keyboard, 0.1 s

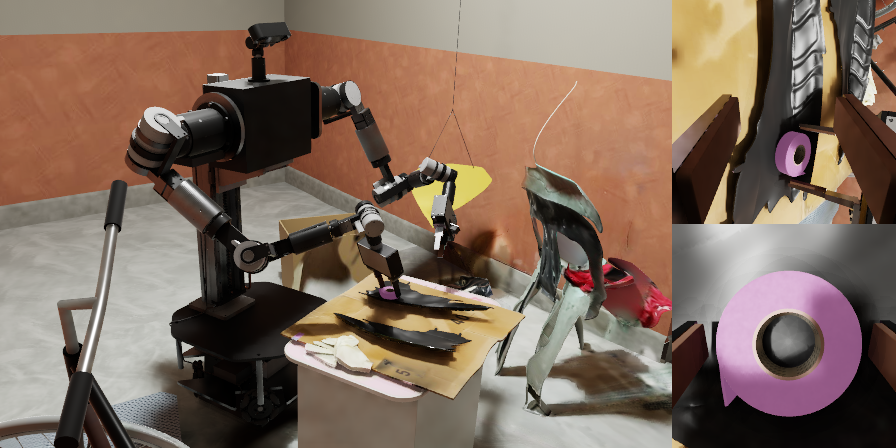R 164 852 1760, 28 94 21, 58 1 -81, 68. L 322 760 1843, -22 59 -77, -36 -79 -50, 40. Camera 902, 0 34 94, 100 0 0

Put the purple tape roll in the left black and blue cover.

R> z6
